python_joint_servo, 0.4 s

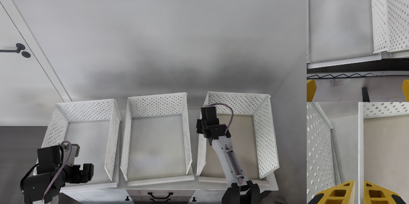R joints 9 118 111 -48 10 15, 529 -224 230, 58 -8 -81, -15 -99 -1, 6. L joints 12 76 98 -85 7 11, 271 319 353, 47 -2 -88, -2 -100 1, 94. Camera 18 -5 1155, 58 3 -82, 2 -100 -3
right.servo_j([0.157, 2.063, 1.936, -0.843, 0.177, 0.258])
right.gripper.move(0.006)
left.servo_j([0.210, 1.332, 1.707, -1.475, 0.117, 0.201])
left.gripper.move(0.094)

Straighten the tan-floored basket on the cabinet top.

right.servo_j([0.155, 2.094, 1.930, -0.813, 0.212, 0.242])
right.gripper.move(0.000)
